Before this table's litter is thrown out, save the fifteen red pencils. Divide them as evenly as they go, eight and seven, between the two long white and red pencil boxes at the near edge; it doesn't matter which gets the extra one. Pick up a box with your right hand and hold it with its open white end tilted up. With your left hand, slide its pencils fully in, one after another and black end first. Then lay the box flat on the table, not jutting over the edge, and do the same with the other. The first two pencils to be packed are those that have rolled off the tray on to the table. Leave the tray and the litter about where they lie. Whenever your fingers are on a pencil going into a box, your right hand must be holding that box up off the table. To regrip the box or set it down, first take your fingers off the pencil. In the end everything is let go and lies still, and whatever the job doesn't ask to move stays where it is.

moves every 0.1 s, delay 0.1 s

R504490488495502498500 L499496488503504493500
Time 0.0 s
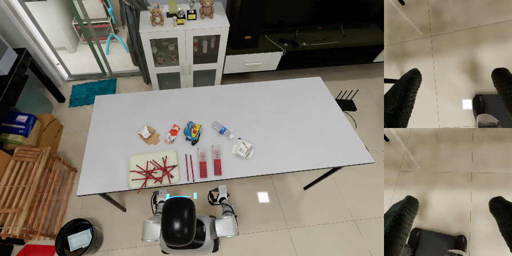C557 R537834344473566571596517521074e542765283 L451846340487575565598519498074e455771285

R507480476490505495500 L498492475507509487500
R508455472488506492500 L498474468514514478500
R507439474487507491500 L500462464518518472500
R505429477489506492488 L499445469517516474500
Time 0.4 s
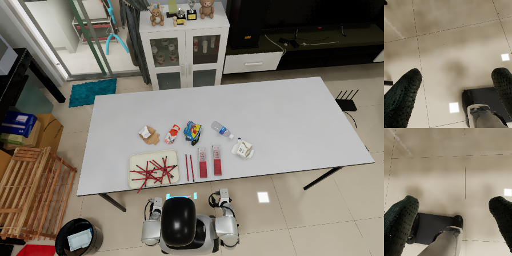C557 R541824331484578560599512510074e542765267 L449842325513570571599497484074e449771268

R503424483493505493488 L497435476514512478500
R498423495499503496493 L497426492510507486500
R495424503503502497500 L495424503506503492500
R487438521511502499500 L496422507503501496500
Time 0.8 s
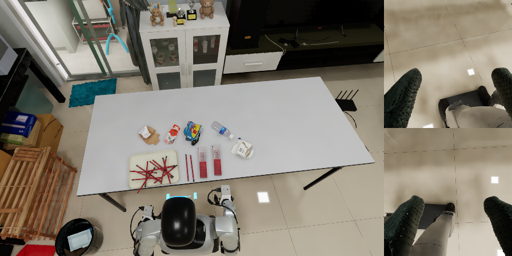C557 R541797330492580559600505506063e541764263 L447820318533556576594481473074e443764251

R489464515504502499500 L498448506
R485470524504502499500e521498536 L497449506
R477476541506501498500e525496543 L490444507500499499500
R461474558511500502500e518494551 L486431509499500499500
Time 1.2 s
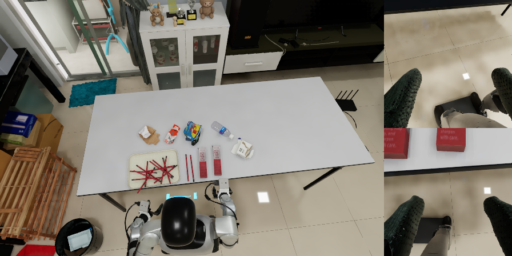C557 R538788337497575566600500505063e541765272 L447803319536555576593479471074e438758244

R457479565514502503500 L481432520498500497500
R458492562512502502500 L477437526497500497500
R468498556511503499500 L473451530496499497500
R473498552511502498500 L472461530496499497500
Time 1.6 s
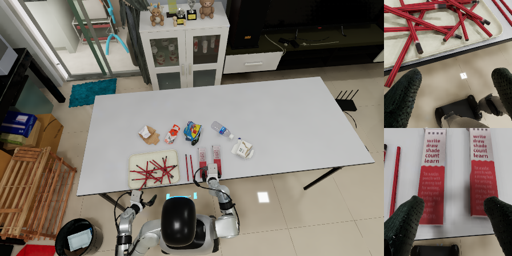C557 R522781363496562578600501504063e542763290 L440778329539556573592476469074e427752250

R481499539509502498500 L475476523496497497500
R487498528507502498500 L479485516497497497500
R494497515505501499500 L487492507498497498500
R497496508503500500500 L491495503
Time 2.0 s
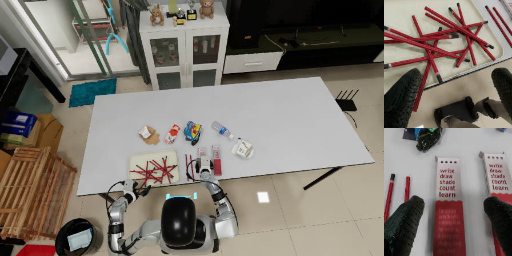C557 R516782373498556583600499503063e539761297 L434772336540557572592472471074e420750259

R499495504 L495496501
R500495503 L494495502
R500494503 L494495502
R500494503 L494496501
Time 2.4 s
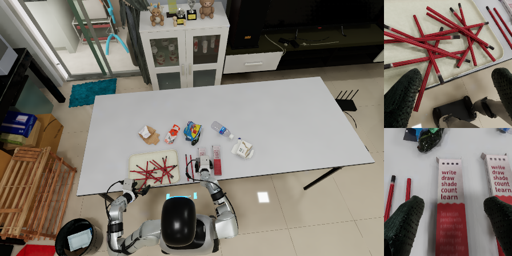C557 R516782373498556583600499503063e538760298 L434772336540558571591471472074e419749260

R500494503 L495496501
R500495502 L497498501
R500497501
hold
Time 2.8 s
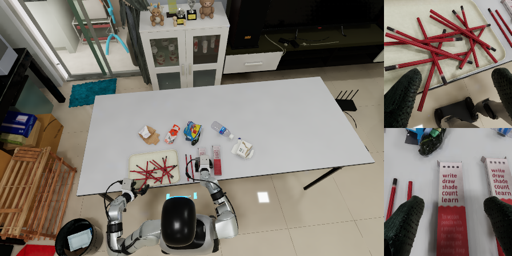C557 R515781374498555584600499503063e538760298 L432772336539557572592472472074e419749260

hold
hold
R500509510
R500518519
R500526517
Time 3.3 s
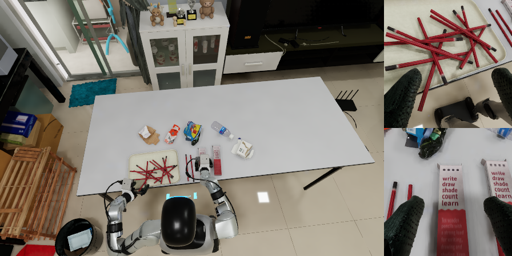C557 R515781376498554584600500503063e538760299 L432772336539557572592472472074e419749260

R500529509
R499528502
R498525501
R498519500
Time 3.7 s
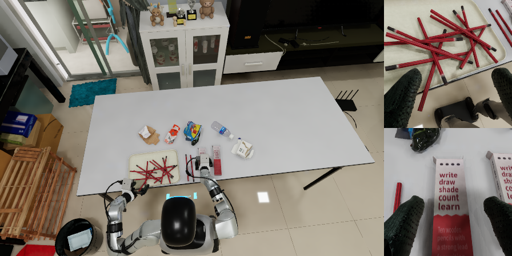C557 R516790380498554584600500502063e537759301 L432772336539557572592472472074e419749260

R498516499
R498510499
R497507498
R497504498500498500460
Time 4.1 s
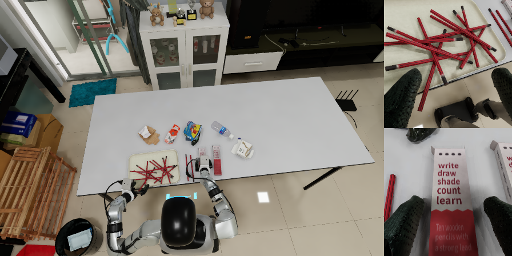C557 R516794380499554584600499502063e536759300 L432772336539557572592472472074e419749260

R497503498500498500460
R497503498499499500460
R498503498499499499460
R499504498499499499460
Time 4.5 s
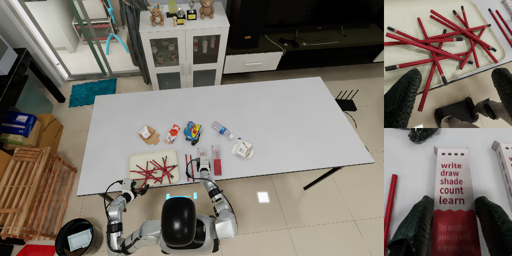C557 R516794380498554584600500503042e536759300 L432772336539557572592472472074e419749260

R498503498499499499460
R499495499 L507501501502508505460
R500488499 L514503503504516509460
R500473497502499498490 L525507504506528516474
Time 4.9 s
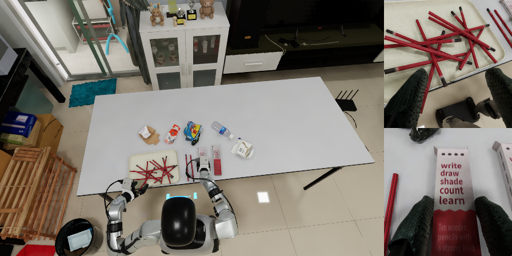C557 R516794380497554584600498504042e536759300 L434771336541557571591475467051e419748261

R503461498505499497490 L531510504507534519493
R510457493514496491490 L534511504508537521500
R514459488521494485490 L534513503507538521500
R515463485526492481490 L534514503507538522500
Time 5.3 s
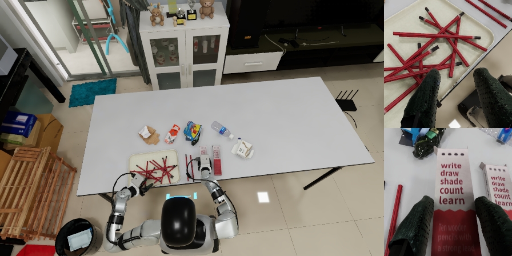C557 R520783377500545589599486507042e542760297 L446773339555562556569503428034e415743269

R512463486529491480490 L533516502506538522500
R512466486529491480490 L533518500506537522500
R512467485529490480490 L532519499505537523500
R512467485529490481490 L531520498505537524500
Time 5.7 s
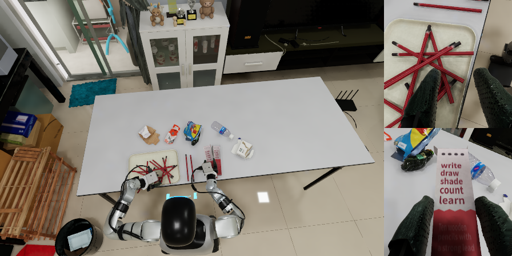C557 R526773371497515599591459509042e553759288 L458775342559572537526526407034e415741282

R513468484529490480490 L530519499505538524500
R514469483529491480490 L528519500506538525500
R517472482529491479490 L527518502507537525500
R515475484526492482490 L527517503507537525500
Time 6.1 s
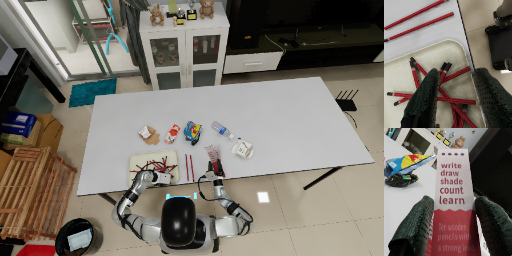C557 R530764367487487598579438503042e560756284 L468779343552583520481534408034e420743295

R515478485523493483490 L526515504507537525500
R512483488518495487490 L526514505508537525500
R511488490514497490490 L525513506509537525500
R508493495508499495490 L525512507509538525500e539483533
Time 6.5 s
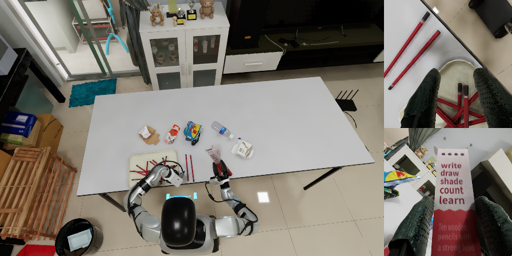C557 R534757362473466590566425492042e565753283 L479783344535593508434531432034e431742309

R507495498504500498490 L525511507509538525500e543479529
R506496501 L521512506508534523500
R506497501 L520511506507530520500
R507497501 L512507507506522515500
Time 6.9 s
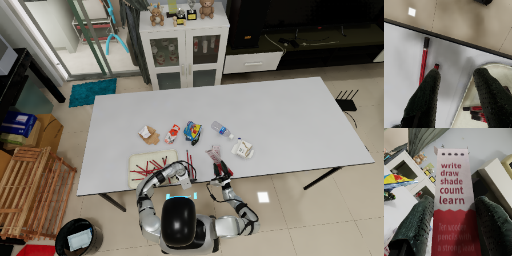C557 R534756361471463588564424490042e565752284 L489787346510599507404512475034e447737319

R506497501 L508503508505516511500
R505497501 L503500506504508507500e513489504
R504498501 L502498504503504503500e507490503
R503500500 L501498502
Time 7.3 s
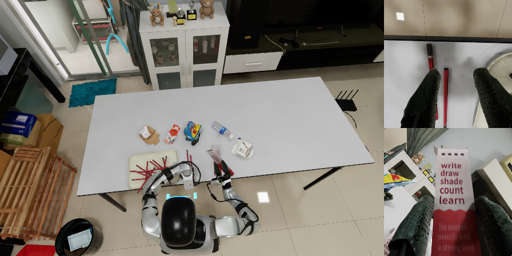C557 R535755361471463588564424488042e565752284 L491788348502599510401503489034e454735321

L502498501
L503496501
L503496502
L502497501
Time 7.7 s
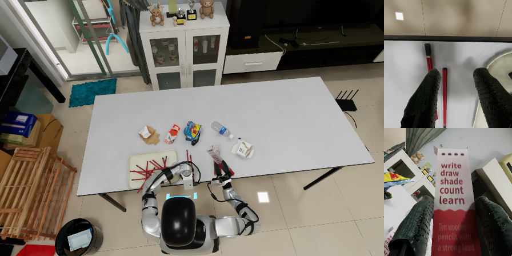C557 R535755361472462588564424488042e565752284 L491788348503599510401504490034e454734321

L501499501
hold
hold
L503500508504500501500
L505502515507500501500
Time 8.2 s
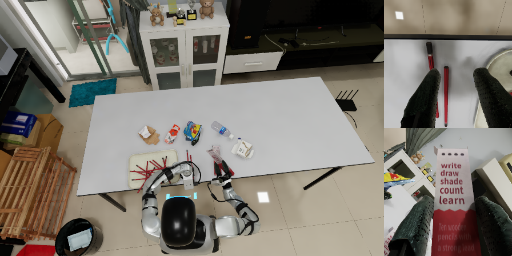C557 R535755361472462588564424488042e565752284 L492788349503599511401504490034e455733321

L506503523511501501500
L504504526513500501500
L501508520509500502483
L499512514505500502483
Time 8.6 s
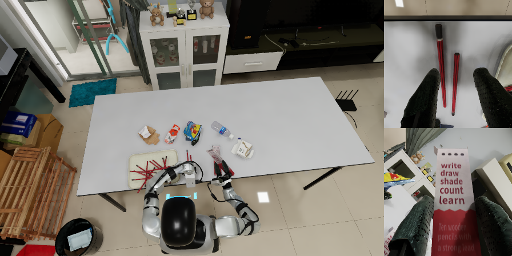C557 R535755361472462588564424488042e565752284 L495789355503598522400505492031e458733321

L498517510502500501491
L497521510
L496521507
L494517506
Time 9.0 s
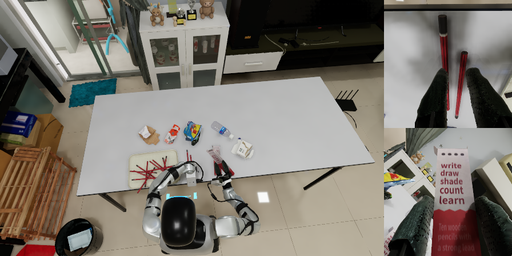C557 R535755361472462588564424488042e565752284 L496794358503597525400505492018e462735321

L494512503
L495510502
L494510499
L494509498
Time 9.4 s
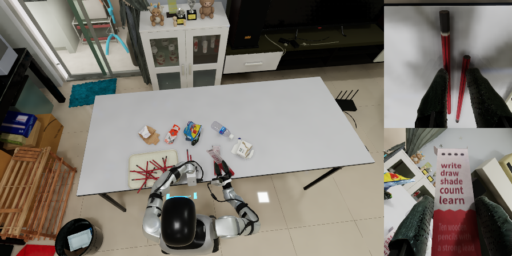C557 R535755361472462588564424488042e565752284 L496796360504596526400506492018e465735320

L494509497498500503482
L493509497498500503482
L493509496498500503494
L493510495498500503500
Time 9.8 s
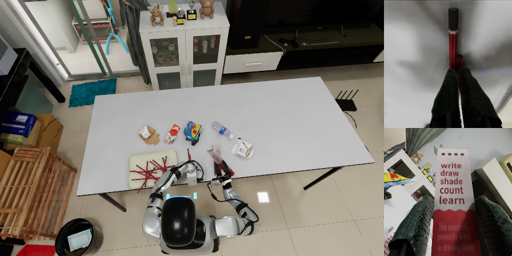C557 R535755361472462588564424488042e565752284 L497796361504596526401506492000e466735320

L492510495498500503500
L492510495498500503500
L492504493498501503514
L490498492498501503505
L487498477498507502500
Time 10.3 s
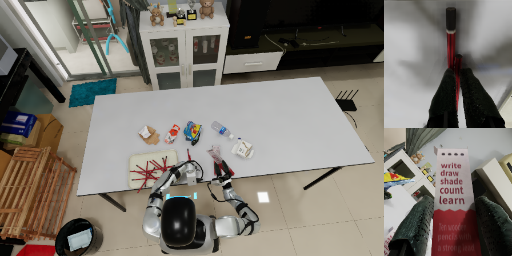C557 R535755361472462588564424488042e565752284 L494795360502597526400504492007e462736320

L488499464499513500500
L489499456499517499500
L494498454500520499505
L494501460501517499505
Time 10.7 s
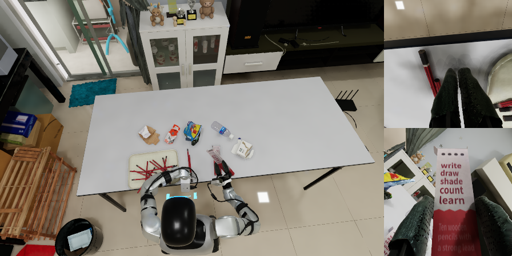C557 R535755361472462588564424488042e565752284 L489796349505597523400504505001e450737320

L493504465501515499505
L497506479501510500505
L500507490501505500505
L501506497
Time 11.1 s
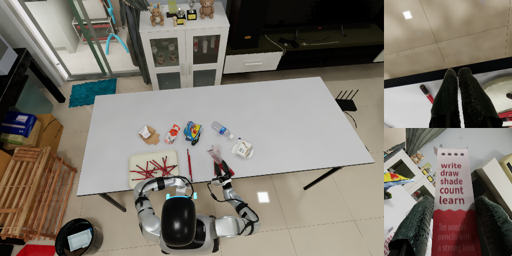C557 R535755361472462588564424488042e565752284 L486796339508597523402504519001e442738317

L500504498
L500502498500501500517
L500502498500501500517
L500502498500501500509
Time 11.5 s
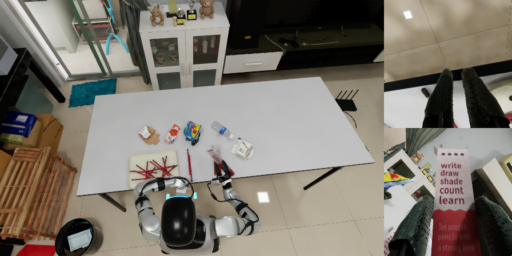C557 R535755361472462588564424488042e565752284 L486797339508597523402504520013e442739317

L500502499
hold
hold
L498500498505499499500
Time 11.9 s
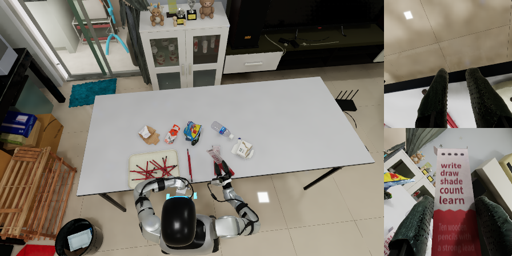C557 R535755361472462588564424488042e565752284 L486798339509597523402504521018e441739316

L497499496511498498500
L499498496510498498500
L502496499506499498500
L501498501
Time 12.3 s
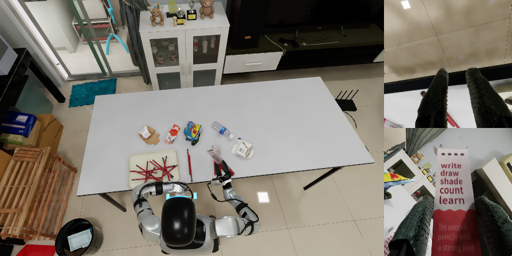C557 R535755361472462588564424488042e565752284 L486798337510594532402504519018e439741315

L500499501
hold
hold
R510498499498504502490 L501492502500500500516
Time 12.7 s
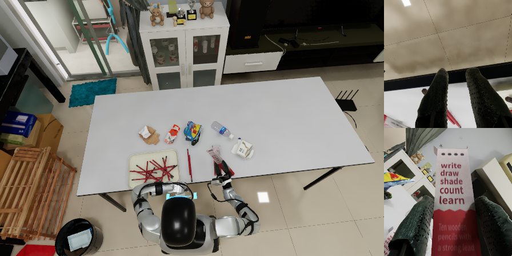C557 R535755361472462588564424488042e566752283 L486797337510594532402504519018e439740315

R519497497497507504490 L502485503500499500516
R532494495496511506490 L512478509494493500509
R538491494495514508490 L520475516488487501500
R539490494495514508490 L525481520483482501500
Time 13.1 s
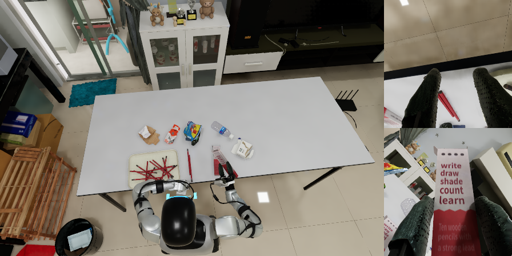C557 R545755359484466593565426485042e568750279 L490791341508595529401504514034e444738317

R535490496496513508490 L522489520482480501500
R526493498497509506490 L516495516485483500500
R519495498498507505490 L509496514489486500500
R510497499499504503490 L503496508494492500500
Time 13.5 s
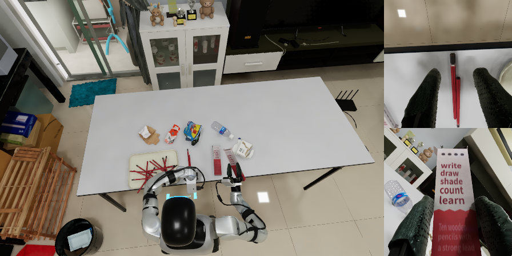C557 R555753357497470595568430480042e570747275 L497788346503599515400503496034e456734321

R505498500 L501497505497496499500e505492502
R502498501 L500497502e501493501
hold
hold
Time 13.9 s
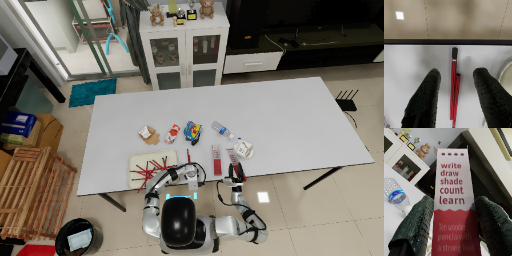C557 R557753357500470596569431478042e571747274 L497788347502599511400503491034e459733322

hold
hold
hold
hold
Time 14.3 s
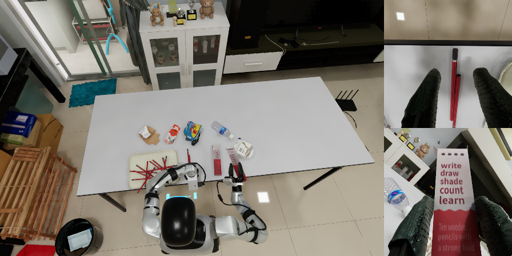C557 R557752357500470595569431478042e571747274 L497787347503599511401504491034e459732322

hold
L501507504501501501483
L501514508502501501483
L500520509502501501491
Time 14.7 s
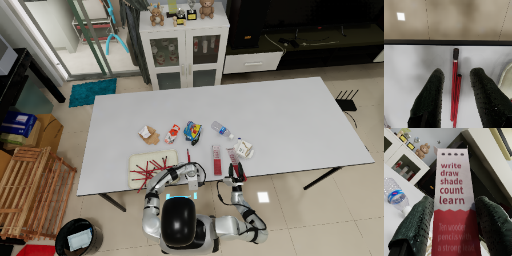C557 R557752357500470595569431478042e571747274 L498788348503599511400504491022e460733321

L498524507
L498521504
L497517503
L497512502
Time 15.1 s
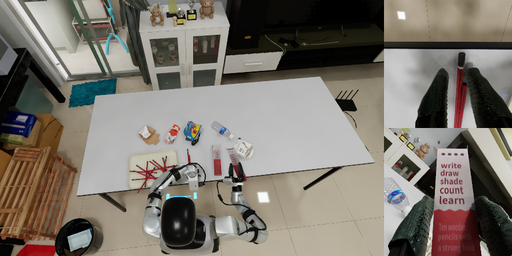C557 R557752357500470595569431478042e571747274 L498795350503599512400504492018e463735321

L498510501
L498506500
L498504499
L498504498500500501483
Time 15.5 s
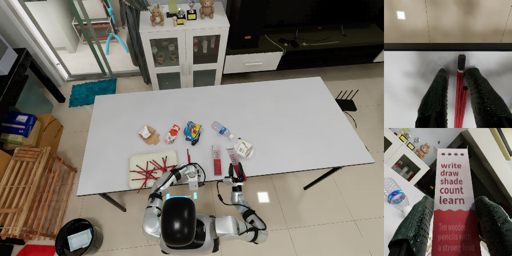C557 R557752357500470595569431478042e571747274 L498797350503599512400504492017e464736320

L498504499500500501483
L498504498500500501495
L497504498
L498504498
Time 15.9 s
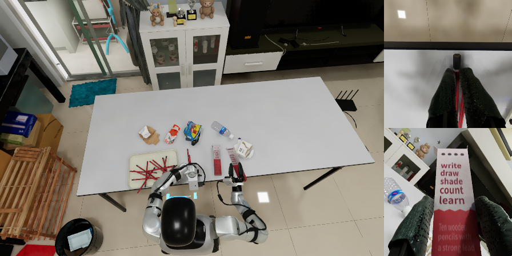C557 R557752357500470595569431478042e571747274 L498797350504599513400505492004e464736320

L498504498
L498497498500500502507
L498490498
L499478498
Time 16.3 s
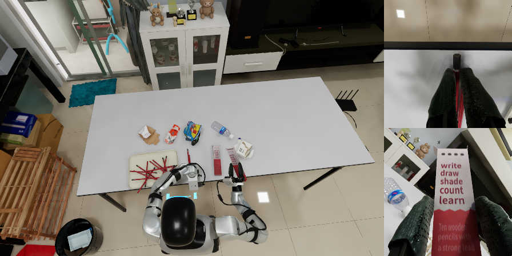C557 R557752357500470595569431478042e571747274 L497797350501599513400502492004e463735321

L503468499
L507473497501488498500
L509483494502477499500
L509490494503468500500
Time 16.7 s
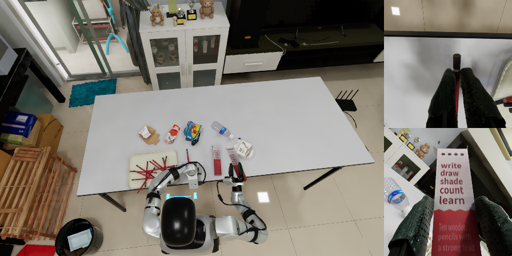C557 R557752357500470595569431478042e571747274 L497789350499599514401501484004e462733321

L507494495503465500500
L507496495503464500500
L506496495504463501500e517496498
L505495496505463501500e521493497
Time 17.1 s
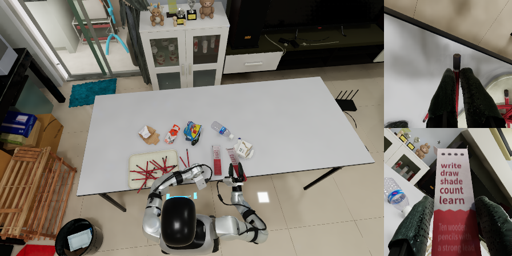C557 R557752357500470595569431478042e571747274 L500788347491598515415501447004e465734321

L502497495504463502500
L501503496503467502500
L501506498503470502500
L498511501503481501500
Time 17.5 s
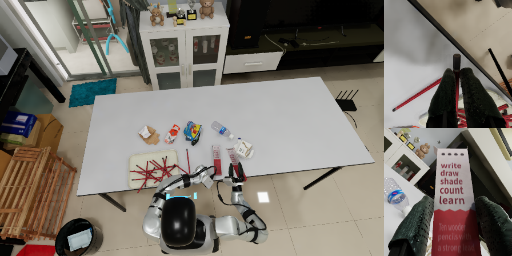C557 R557752357500470595569431478042e571747274 L503788345482598513446502416004e473734319

L497515502502490501500e509503496
L497517504502497501500e505503497
L498519502
L499515502
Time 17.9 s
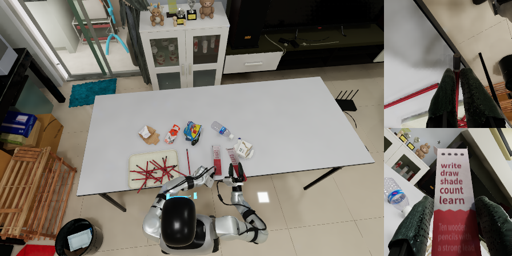C557 R557752357500470595569431478042e571747274 L503794344480597512453502412004e476736317

L499511502
L500505502
L499502502
L499501502501501500514
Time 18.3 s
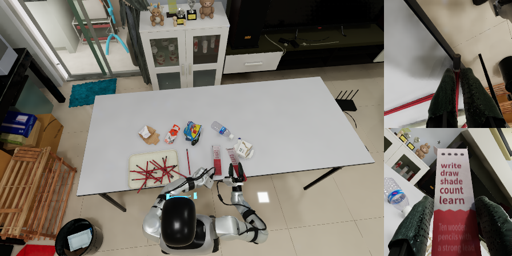C557 R557752357500470595569431478042e571747274 L503797345480597512454502411004e477737316

L500501501501501500514
L499500501500500500509
L500500501
hold
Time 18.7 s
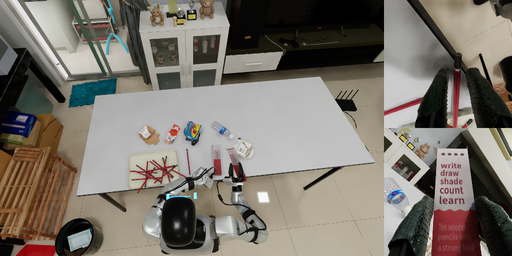C557 R557752357500470595569431478042e571747274 L502797345480597512454502411018e477737316

hold
hold
L500492500500500500516
L499483500500500500516
